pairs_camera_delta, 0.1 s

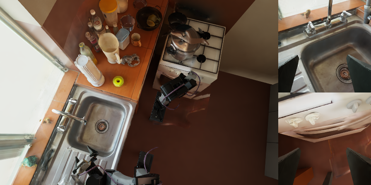R 358 -97 1232, 33 -59 73, 87 50 1, 81. L -337 359 901, -69 -68 25, 72 -67 17, 87. Camera 1116, 0 -27 -96

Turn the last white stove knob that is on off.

R: position x=+17 y=+1 z=-41 rotation rx=+1.4 ry=+6.1 rz=-10.5 grip=+6 | L: position x=+0 y=+0 z=+0 rotation rx=+0.0 ry=+0.0 rz=+0.0 grip=+1
